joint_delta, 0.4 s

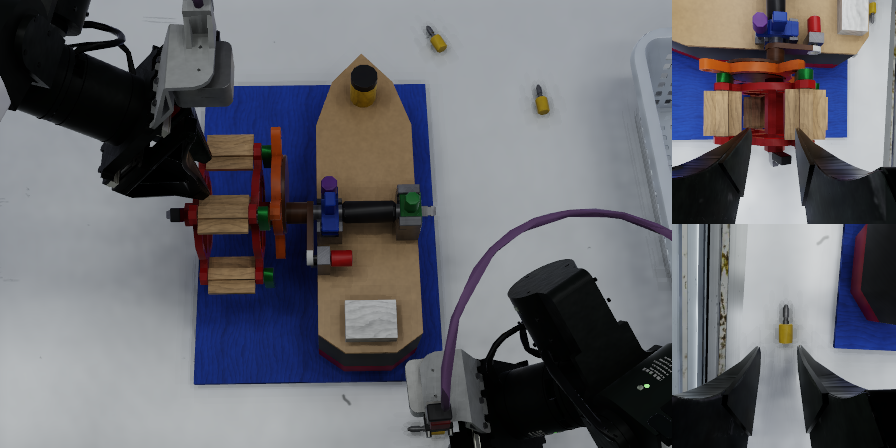R joints 35 64 29 -29 -39 -51, 127 -112 45, -9 70 -71, 99 10 -2, 30. L joints -13 102 92 -69 49 65, 320 120 189, -4 -77 -63, -99 -5 12, 34. Camera 4 4 860, 37 0 -93, 2 -100 1

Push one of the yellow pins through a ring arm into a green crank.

R516551473586496512499 L444421435585463438499
